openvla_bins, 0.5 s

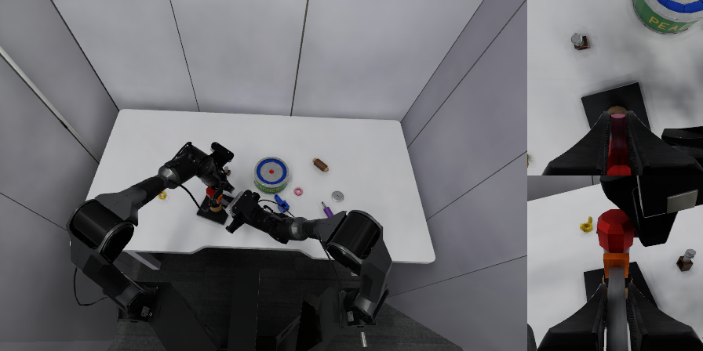R -113 95 901, -74 -21 64, 56 -71 42, 14. L -142 24 904, 9 28 95, 82 53 -24, 11. Camera 936, 2 -49 -87

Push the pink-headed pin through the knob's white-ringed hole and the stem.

128 128 128 128 128 128 94 129 127 128 130 129 127 86
